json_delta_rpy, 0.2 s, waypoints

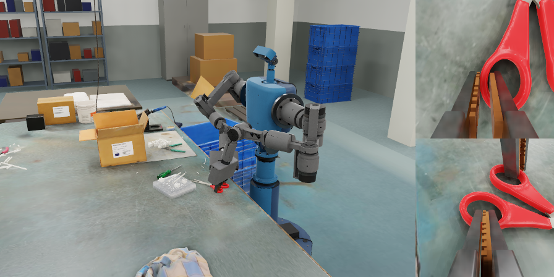R 324 201 23, 30 78 -55, 93 -36 0, 0. L 383 263 17, 14 -27 -95, -87 -49 0, 7. Camera 942 1678 811, -32 -88 -34, -94 34 0

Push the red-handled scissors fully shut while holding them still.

{"right": {"position": {"x": 1.2, "y": 1.8, "z": 0.0}, "rotation": {"roll": 0.0, "pitch": 0.1, "yaw": 0.0}}, "left": {"position": {"x": -0.1, "y": 0.0, "z": 0.2}, "grip": 0.00}}
